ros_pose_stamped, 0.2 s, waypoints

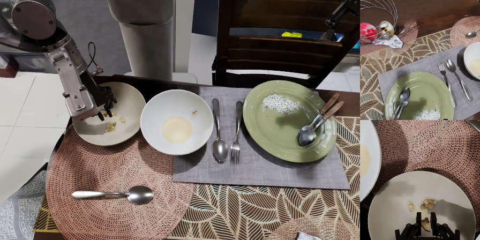R 320 -88 72, 24 21 -95, 44 -89 -9, 15. L 261 434 271, 52 -23 -82, -39 -92 1, 71. Camera 585 92 552, -46 3 -89, 1 100 3
right_pose: {position: {x: 0.3203, y: -0.0883, z: 0.0715}, orientation: {x: -0.963, y: -0.216, z: -0.140, w: 0.077}}
right_gripper: {position: 0.0150}
left_pose: {position: {x: 0.2612, y: 0.4340, z: 0.2707}, orientation: {x: 0.936, y: -0.189, z: 0.290, w: 0.062}}
left_gripper: {position: 0.0706}

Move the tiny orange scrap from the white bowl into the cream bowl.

right_pose: {position: {x: 0.3184, y: -0.1074, z: 0.0425}, orientation: {x: -0.964, y: -0.213, z: -0.136, w: 0.081}}
right_gripper: {position: 0.0082}
